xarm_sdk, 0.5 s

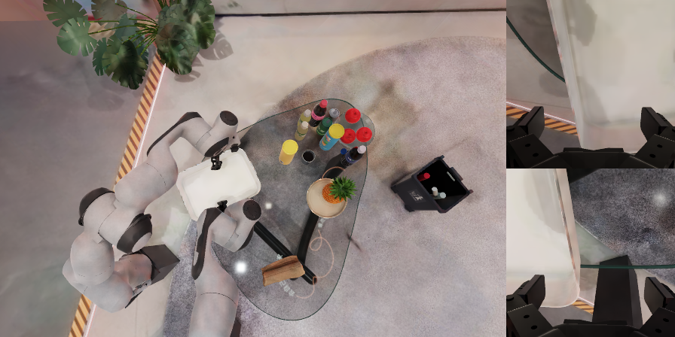R 436 110 148, -30 26 -92, -44 -89 -10, 85. L 586 337 147, -39 9 -92, -44 -89 10, 85. Camera 480 -28 1383, 16 15 -97, 68 -73 0
right.set_servo_cartesian([435.6, 109.8, 147.6, -173.6, 22.4, -24.0])
right.set_gripper_position(849)
left.set_servo_cartesian([586.1, 337.3, 146.9, 173.7, 22.8, -29.0])
left.set_gripper_position(850)

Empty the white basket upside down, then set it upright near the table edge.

right.set_servo_cartesian([442.0, 132.6, 132.3, -173.3, 24.0, -20.2])
left.set_servo_cartesian([602.5, 340.6, 131.7, 172.9, 24.6, -26.0])
